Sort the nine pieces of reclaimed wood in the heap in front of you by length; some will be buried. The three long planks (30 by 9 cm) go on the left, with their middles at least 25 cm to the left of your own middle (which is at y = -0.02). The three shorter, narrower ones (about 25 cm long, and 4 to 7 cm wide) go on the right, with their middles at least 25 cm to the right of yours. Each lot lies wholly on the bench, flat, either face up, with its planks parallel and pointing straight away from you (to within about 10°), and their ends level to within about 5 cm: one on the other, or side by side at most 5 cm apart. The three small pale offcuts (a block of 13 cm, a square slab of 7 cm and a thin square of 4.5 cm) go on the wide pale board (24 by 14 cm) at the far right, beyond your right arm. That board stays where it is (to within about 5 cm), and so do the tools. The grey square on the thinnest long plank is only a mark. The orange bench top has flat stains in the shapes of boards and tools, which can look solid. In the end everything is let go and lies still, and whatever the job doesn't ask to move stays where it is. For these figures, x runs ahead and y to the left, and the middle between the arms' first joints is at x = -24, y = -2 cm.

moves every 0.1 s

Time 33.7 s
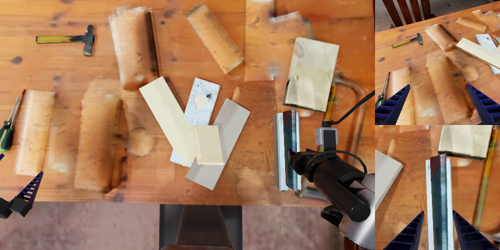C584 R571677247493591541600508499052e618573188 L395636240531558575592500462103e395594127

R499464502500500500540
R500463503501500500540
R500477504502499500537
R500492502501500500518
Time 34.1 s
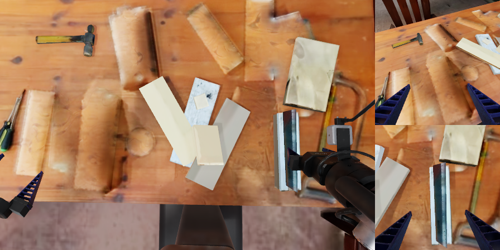C584 R572666248493591541600508499098e617568182 L395636240531558575592500462103e395594127

R499500500500500500507
hold
hold
hold
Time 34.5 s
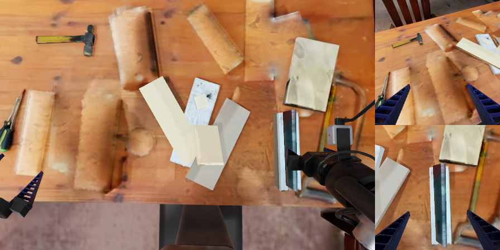C584 R571666248493591541600508499102e617568182 L395636240531558575592500462103e395594127

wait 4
R497501501499500501500e500501502
R489502504499500502500e501506511
R480504511499500504500e501512521
R469506515498499505500e500516532
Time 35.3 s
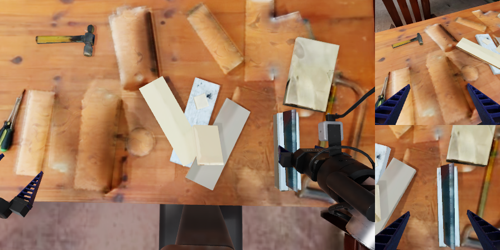C584 R565667250489591540599512500102e617572189 L395636240531558575592500462103e395594127

R460507516497499506500e497519542
R451506517497498506500e491520549
R446505515497497504500e484520555
R442505512496496503500e475518557
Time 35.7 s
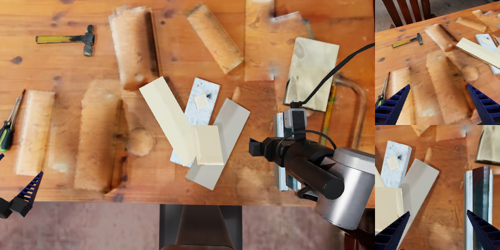C584 R547669255482592535598519501102e614579206 L395636240531558575592500462103e395594127

R441504509496496502500e468514556
R443503505497496500500e461510553
R445502501498496499500e457506547
R451502497499496498500e455504540
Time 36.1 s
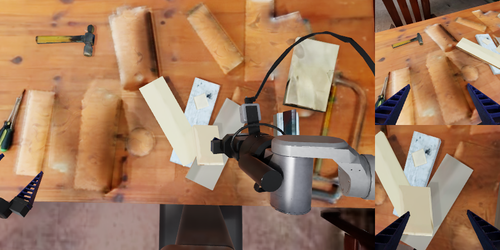C584 R520671255479593529598520506102e596584230 L395636240531558575592500462103e395594127

R459502495499496497500e457501532
R467501495500497496500e462500525
R476501496500498497500e470499517
R486501498e483499509
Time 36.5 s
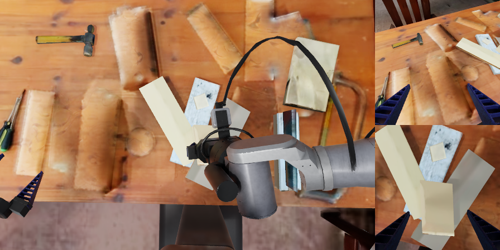C584 R508672253482594527598516511102e582584239 L395636240531558575592500462103e395594127

R496500500e494500503
hold
hold
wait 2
R499507500501500500495
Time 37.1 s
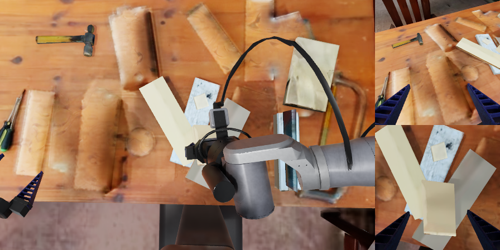C584 R507672253482594528598516511101e581584239 L395636240531558575592500462103e395594127

R499513499501499501495
R500519495
R500520494500499501500
R499518495
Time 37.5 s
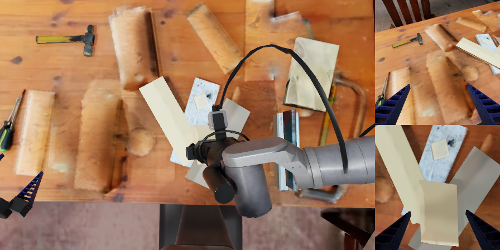C584 R506678252480594529598517512098e581589240 L395636240531558575592500462103e395594127

R499516495
R498514497
R499514498
R499511499
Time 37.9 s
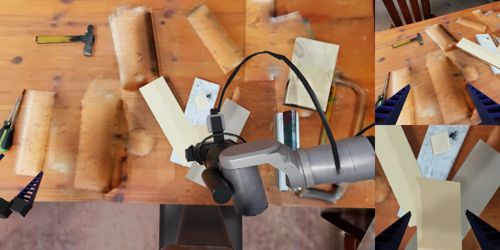C584 R506683251480594529598517512098e580592240 L395636240531558575592500462103e395594127

R499508499
R500504499500500500460
R501502499500500500460
R501501499500500500460
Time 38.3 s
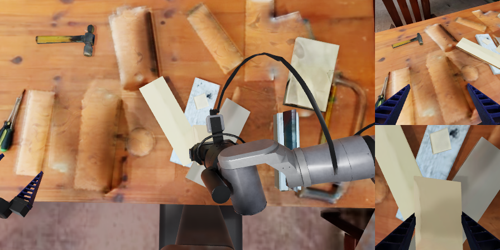C584 R505685251480594529598517512073e579593241 L395636240531558575592500462103e395594127

R500501499500500500460
R500501499500500500460
R501501499500500500460
R501496499
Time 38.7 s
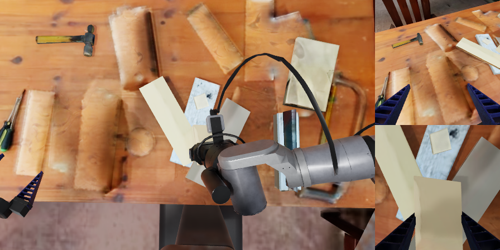C584 R505685251480594529598517512073e580593241 L395636240531558575592500462103e395594127

R501491499
R500482505
R500476511
R501476519502501500490
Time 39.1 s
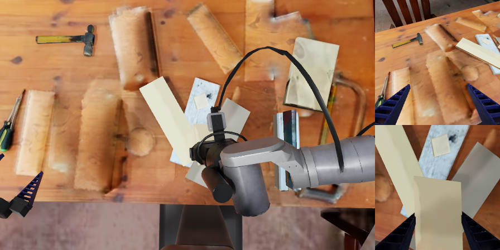C584 R506678252480594528598517512073e580589240 L395636240531558575592500462103e395594127

R502478525502502500490
R502487517
R500494508
hold
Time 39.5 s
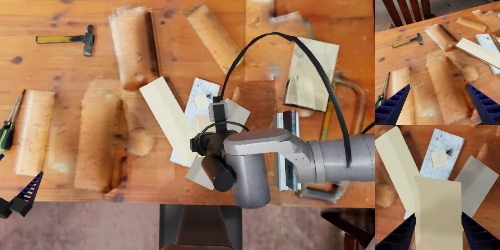C584 R506674257481594529598517510073e581586240 L395636240531558575592500462103e395594127

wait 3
R500499504e500500500
R502500510501501500490e501501500
R505502521e502503499
R509504530501503499490e503506499
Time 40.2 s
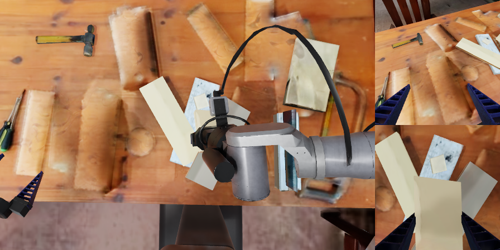C584 R507674263481593531598516510073e582587239 L395636240531558575592500462103e395594127

R514505539501505499490e503507499
R519506545501505499490e504508498
R526507551501506499490e505509498
R534507554501507499490e506510497
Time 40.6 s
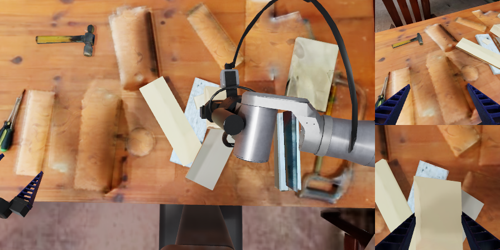C584 R515677281485593533599515505073e583590239 L395636240531558575592500462103e395594127

R542508555501508499490e506511497
R550509555501508498490e506511497
R558511552501508498490e506512497
R565511548501509498490e506512496
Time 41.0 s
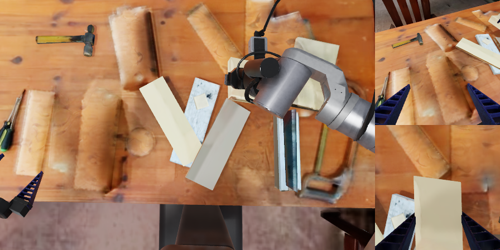C584 R535681303490593536599512496073e586594237 L395636240531558575592500462103e395594127

R572511542501509497490e506511496
R575510536502508497490e506510496
R577510529502508496490e506510495
R577510521501508496490e505510496
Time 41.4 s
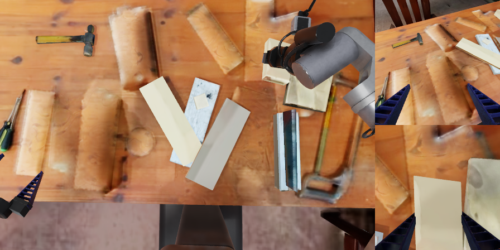C584 R565684317498592538599507487073e589598236 L395636240531558575592500462103e395594127

R572509514501508496490e504509496
R567508508501507496490e505508496
R559506503501506497490e504507496
R550505500500505497490e504505497
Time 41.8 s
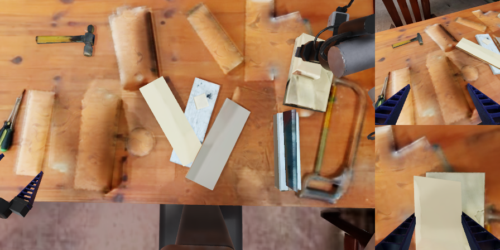C584 R590687321506592539598502480073e590601234 L395636240531558575592500462103e395594127

R537504499500504498490e502504498
R521502499e501503499
R507502499e501501499
hold
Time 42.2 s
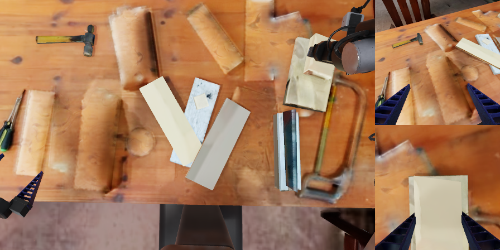C584 R597688320508592539597501477073e591602234 L395636240531558575592500462103e395594127

hold
hold
hold
R501507499
R500514499
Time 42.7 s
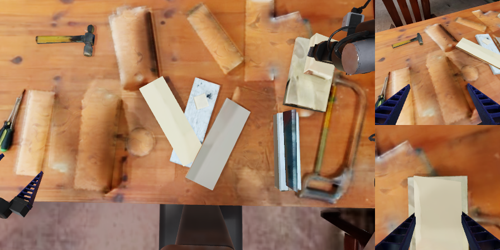C584 R597689321508591540597501477073e590602234 L395636240531558575592500462103e395594127

R499516497
R499511498
R500505499499500500514
R499503499499500500511
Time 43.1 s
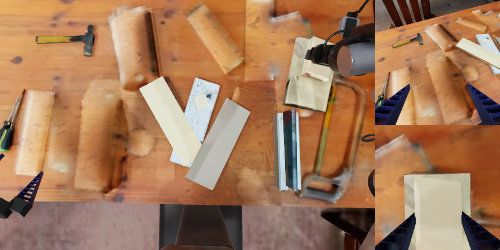C584 R598693320508592539597501477079e589605234 L395636240531558575592500462103e395594127

R499501500500500500509
hold
R499501499
hold
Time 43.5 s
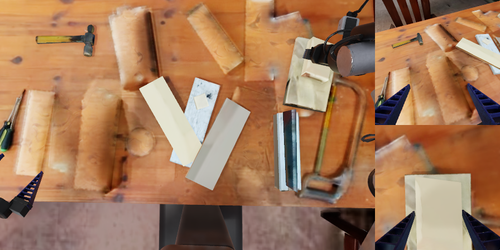C584 R597692320508592539597501477083e589604234 L395636240531558575592500462103e395594127

R500495499
R499488499
R499473500
R499464499
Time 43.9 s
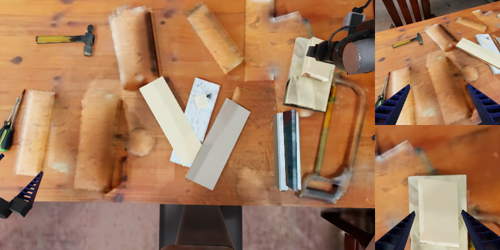C584 R598685320508592539597501476083e591600233 L395636240531558575592500462103e395594127

R499459500500500500520
R498460500500500500520
R497476501500499500511
R498493501
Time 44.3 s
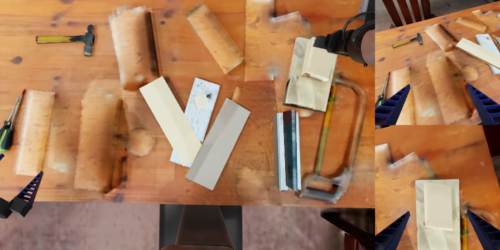C584 R598672320509591539597501477102e594593232 L395636240531558575592500462103e395594127

R498502499
R498502499
R498502499
R498502499
R498502499
R498502499
R498502499
R499501499
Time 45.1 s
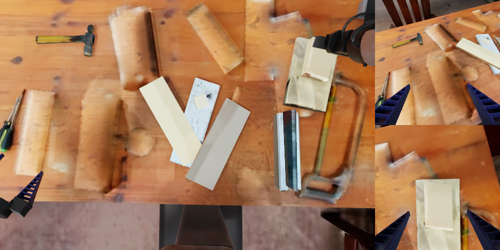C584 R597673320509592539597501477102e593594233 L395636240531558575592500462103e395594127

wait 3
R482503501499498501500e496501503
R437510503498493503500e483502512
R380517501495485505500e465501522
R341521485493479505500e448499528
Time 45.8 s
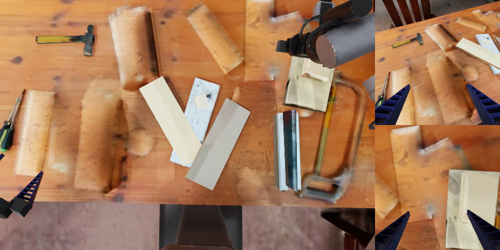C584 R564678319499594535599505489102e584594238 L395636240531558575592500462103e395594127

R400512485496486502500e466498517
R404512469495485499500e462497514
R388517448492484496500e447495516
R406513456494484499500e458496512
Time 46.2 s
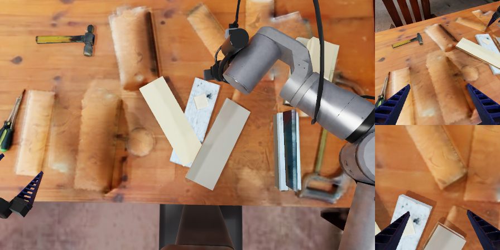C584 R518684303492597525599506511102e565593245 L395636240531558575592500462103e395594127

R442511457496488496500e467494506
R449513452496489494500e464494504
R448512452496487496500e466496503
R488504484499496497500e488497501
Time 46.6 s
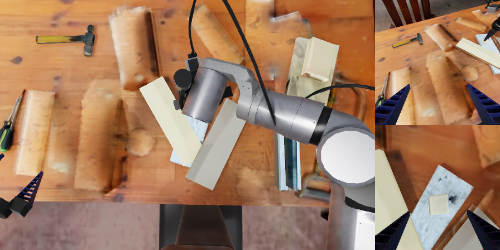C584 R501688287495598519597501524102e554592246 L395636240531558575592500462103e395594127

hold
hold
hold
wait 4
R500503500500499500464
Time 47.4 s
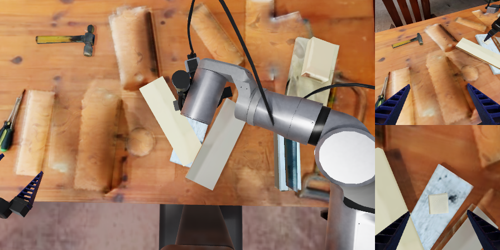C584 R501688286495598519597500525096e553591246 L395636240531558575592500462103e395594127

R500506500501499500464
R500508500501499500477
R500509499500499500495
R500509500
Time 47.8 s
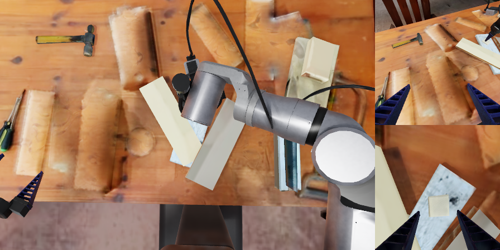C584 R501691287495598520597500526067e553593246 L395636240531558575592500462103e395594127

R501508501500499500500
R501508500
R500508500
R500508500
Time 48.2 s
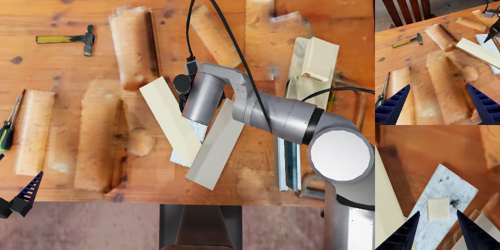C584 R501694287495598520596500527067e552594246 L395636240531558575592500462103e395594127

R500508500
R501507500
R501506500
R500505500
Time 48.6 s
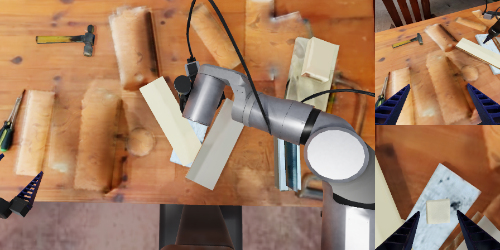C584 R501696287495598520596500527067e552596246 L395636240531558575592500462103e395594127

R500505499
R500505500
R500505500
R500504499500500501460
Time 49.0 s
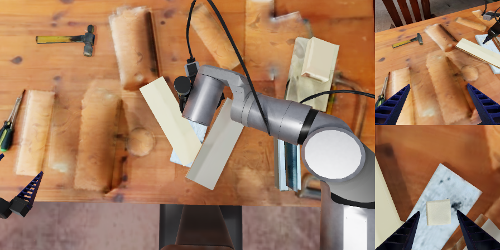C584 R501697287495598520596500527067e552597246 L395636240531558575592500462103e395594127

R500500500500500500460
R500500500500500500460
R499500501500500500460
R499501500500500501460
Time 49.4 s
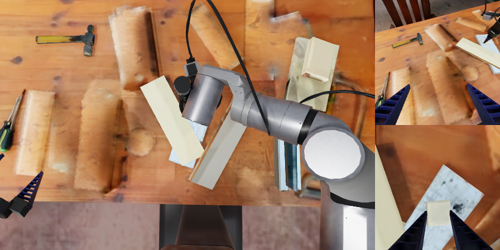C584 R500697287494598520596500527041e551597246 L395636240531558575592500462103e395594127

R500501499500500500460
hold
hold
hold
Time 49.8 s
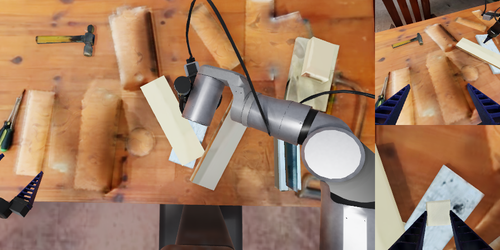C584 R500697287494598520596500527041e552596246 L395636240531558575592500462103e395594127

R501495498
R502489497
R506480501499501501490
R508474504
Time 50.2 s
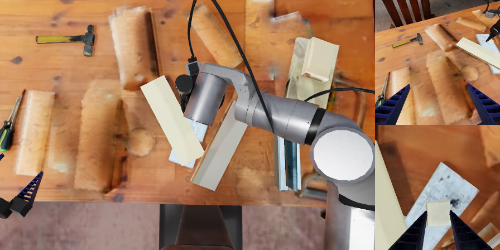C584 R502692287495598519596500527041e554594246 L395636240531558575592500462103e395594127

R515474508500503501490
R519478509500504502490
R513487506
R503495502
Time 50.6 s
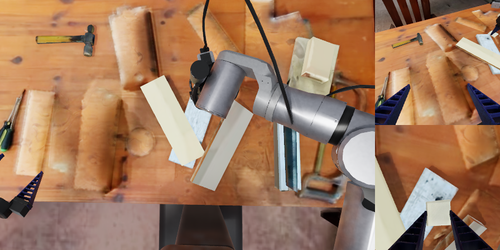C584 R508686289494598519597501523041e560589246 L395636240531558575592500462103e395594127

R497499499
R498499501
R498499501
R498499501
R499498501
R499498501
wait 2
R506500503e504500500
R524502509500504501490e516500498
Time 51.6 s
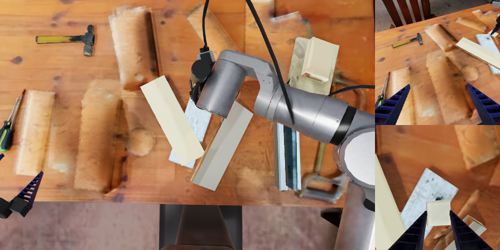C584 R510685290493598519597502522041e562589245 L395636240531558575592500462103e395594127

R549506514500509501490e531501494
R575511515500513501490e545502489
R593514511500515501490e554502482
R607515504500517500490e558501475
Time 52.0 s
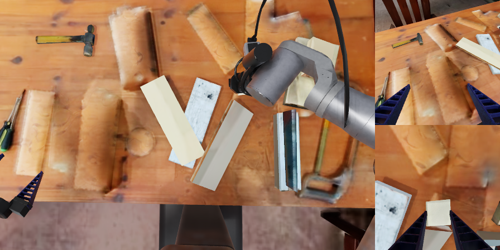C584 R541689297495598521600504504041e580589240 L395636240531558575592500462103e395594127

R613514495500518500490e557500469
R613512485500517499490e553498465
R606509477500516498490e545496463
R591506474501514498490e536495465
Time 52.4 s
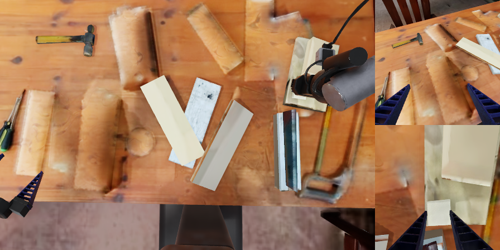C584 R585692292502597523598503480041e600588227 L395636240531558575592500462103e395594127

R569504475501511498490e526495472
R541503482500506498490e514497483
R515502491e505500494
R502501498
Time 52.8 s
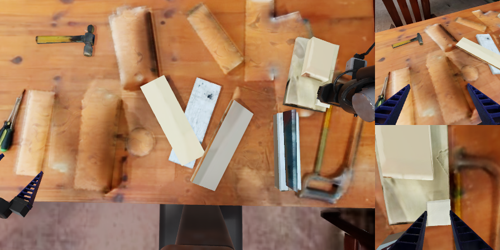C584 R600693287506597523596501473041e606587220 L395636240531558575592500462103e395594127

hold
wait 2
R501508499
R501516499
R501515499
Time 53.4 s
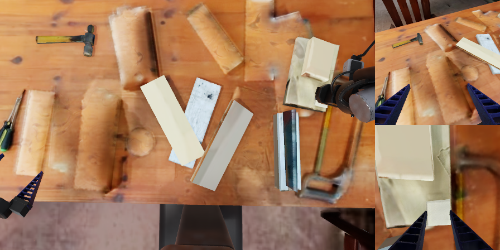C584 R600696287505597524596501473041e606588221 L395636240531558575592500462103e395594127

R502510499
R502504500500499499514
R501502499499499499511
R500501499499500500509
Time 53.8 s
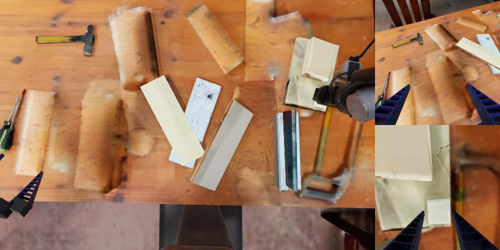C584 R600698287506597523596500474051e605590221 L395636240531558575592500462103e395594127

Re502504498
Re502504497
hold
R502493500
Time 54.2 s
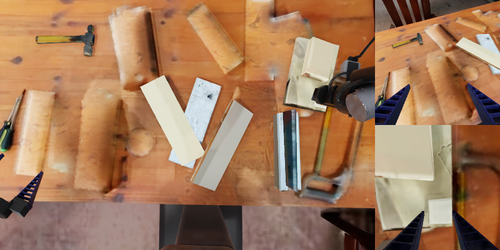C584 R600698287506597522596501474051e606590221 L395636240531558575592500462103e395594127

R502486500
R500474501
R498467501
R499463502
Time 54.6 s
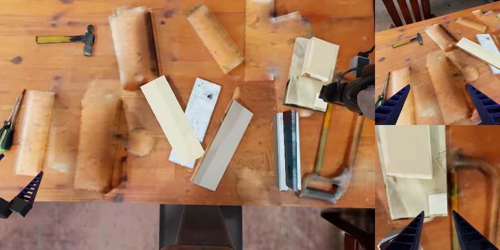C584 R601687286506597522596500473051e607585218 L395636240531558575592500462103e395594127

R498464502
R499464501501500500540
R499464501501499500540
R499478501501500500538
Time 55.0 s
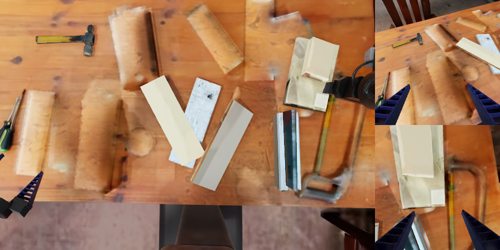C584 R601674287506597523596500473090e609580215 L395636240531558575592500462103e395594127

R499492502501500500519
R499500499500500500508
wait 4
L500501500e500501500
L501503501500499497500e499505501
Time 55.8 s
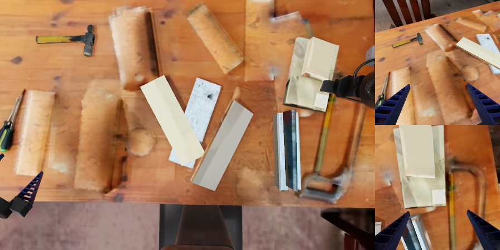C584 R600673287506597523596501473102e609579215 L395636240531558575592500462103e395595127

L503506503499498494500e498510503
L505509504498497491500e497515504
L508511506498496488500e496520506
L510514507497496485500e495524508
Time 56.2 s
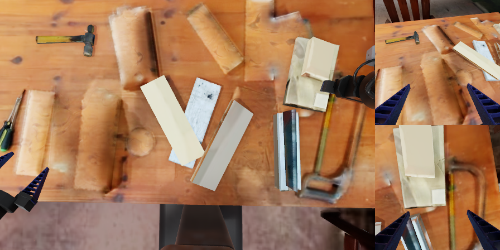C584 R600673287506597523596501473102e609579215 L397640242536556575593485466103e394601129

L514518509496496483500e495528512
L518520512495497481500e494531515
L524522514493498479500e494534519
L529523516492498478500e495536523
